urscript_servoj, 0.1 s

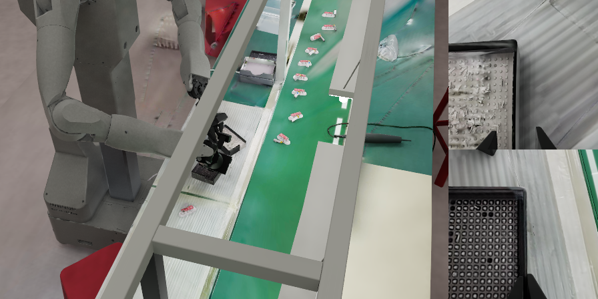R joints -32 -56 55 79 -17 -10 55, 568 -309 94, 12 55 -82, 98 -20 0, 3. L joints 37 23 -81 -89 71 33 -36, 503 -118 41, 46 -35 -82, -61 -80 0, 25. Torso joints -188. Base. Head 0 58. Camera 925 -1665 1517, -18 70 -69, 97 25 0
servoj([-0.5580, -0.9841, 0.9619, 1.3780, -0.2962, -0.1782, 0.9637]) # right
rq_move(247) # right
servoj([0.6449, 0.4087, -1.4179, -1.5499, 1.2340, 0.5815, -0.6283]) # left
rq_move(185) # left
set_torso([-0.188])
set_base([0.000, 0.000, 0.0000])
set_head([0.0000, 1.0107])

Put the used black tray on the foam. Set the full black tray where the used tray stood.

rq_move(255) # right
rq_move(186) # left
set_base([0.000, 0.000, -0.0001])
